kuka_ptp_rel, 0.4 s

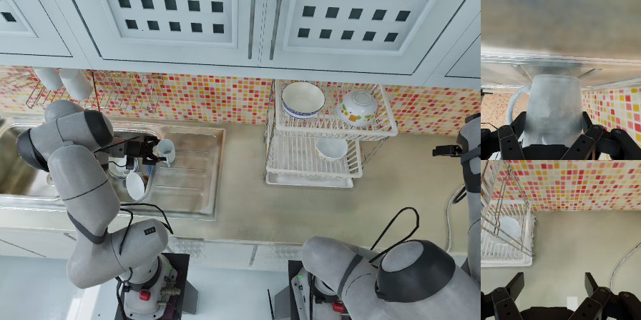R joints -16 -32 -34 -137 5 129 -51, 348 -655 394, 48 -1 -88, -1 -100 0, 88. L joints 30 45 1 -110 -64 96 -25, 518 344 49, 17 -94 -29, 98 18 -1, 82. Camera -156 -5 1109, 52 1 -85, 5 -100 2

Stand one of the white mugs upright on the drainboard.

L: PTP_REL {A1 -0.40, A2 -0.04, A3 0.39, A4 -0.04, A5 -0.28, A6 -0.20, A7 0.11}
L: GRIP(42.2)
